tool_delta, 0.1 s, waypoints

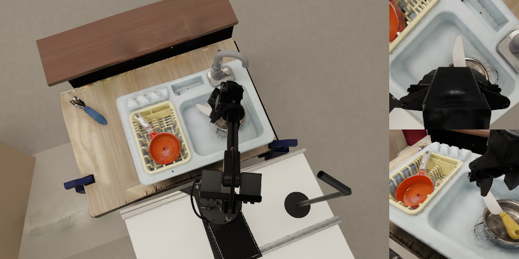R 57 891 314, -18 98 7, 42 1 91, 41. Camera 1001, 0 96 28, 100 0 0

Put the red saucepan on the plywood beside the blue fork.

R541466506497500513501
